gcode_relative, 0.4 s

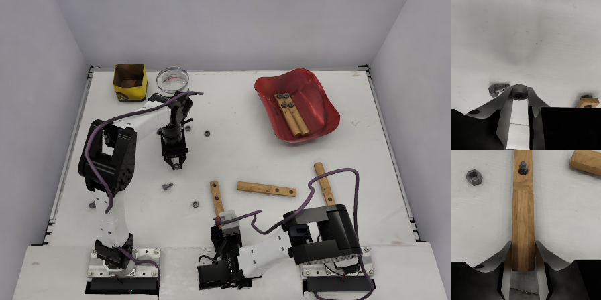R 89 19 21, 88 19 -44, 21 -98 1, 27. L 303 174 50, -2 4 -100, 15 -99 -5, 19. Camera -164 18 978, 49 0 -87, -1 -100 0

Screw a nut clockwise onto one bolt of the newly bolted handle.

T1 G91 G1 X0.0 Y0.0 Z0.0 A0.0 B0.0 C0.0 S0.0
T2 G91 G1 X-14.2 Y-24.8 Z3.0 A0.3 B0.0 C16.0 S0.0
